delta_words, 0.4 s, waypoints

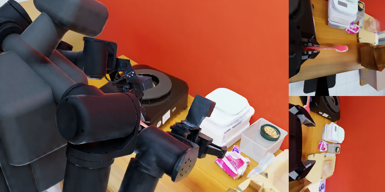R 188 715 704, 54 57 62, 75 0 -66, 107. L -17 810 902, 33 90 -28, -73 5 -69, 16. Camera 973, 0 62 79, 100 0 0

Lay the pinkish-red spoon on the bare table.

L right 47 down 8 near 81 cw 1 close 16
